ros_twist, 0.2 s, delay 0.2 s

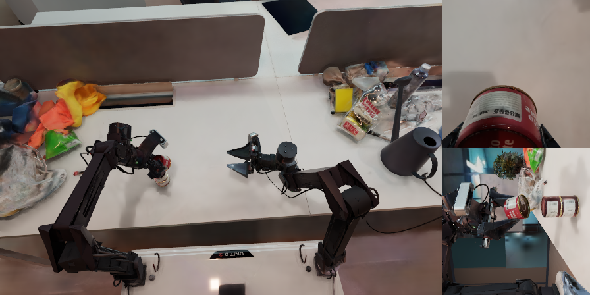R 320 -19 159, 13 99 -1, -1 -1 -100, 87. L 328 224 146, 29 -45 -85, -76 -65 9, 52. Camera -89 20 911, 52 -1 -85, -5 -100 -2

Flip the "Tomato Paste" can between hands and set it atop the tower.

right_twist: {linear: {x: 0.000, y: 0.000, z: 0.000}, angular: {x: 0.00, y: 0.00, z: 0.00}}
right_gripper: {position: 0.088}
left_twist: {linear: {x: 0.007, y: 0.019, z: -0.019}, angular: {x: 0.31, y: 0.22, z: 0.08}}
left_gripper: {position: 0.037}
